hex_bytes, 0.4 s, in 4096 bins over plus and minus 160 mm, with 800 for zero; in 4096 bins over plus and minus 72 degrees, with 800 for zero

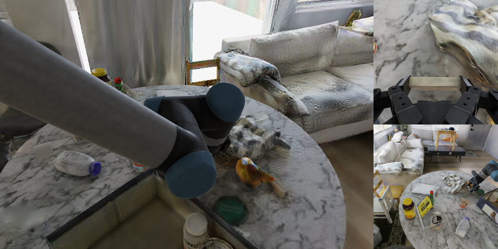R 38 501 539, -13 90 41, 95 1 30, 74. Camera 572, 0 58 81, 100 0 0

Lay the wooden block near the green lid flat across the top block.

AFE5BD7927D05049A0406
